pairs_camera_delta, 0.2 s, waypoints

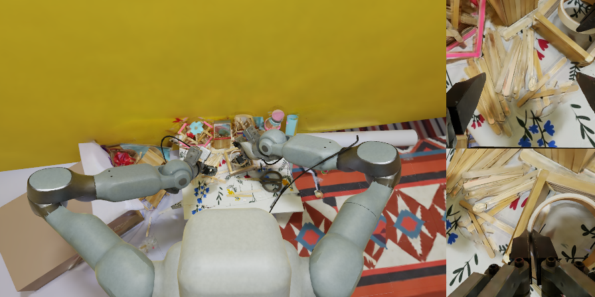R 44 56 1309, -44 26 86, 71 -49 52, 4. L -64 59 1246, 28 -9 95, 86 47 -21, 85. Camera 1287, -2 -40 -92

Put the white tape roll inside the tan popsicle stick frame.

R: position x=+6 y=+5 z=+2 rotation rx=+2.6 ry=+3.2 rz=-5.6 grip=-4 | L: position x=+0 y=+0 z=+0 rotation rx=+0.0 ry=+0.0 rz=+0.0 grip=+1
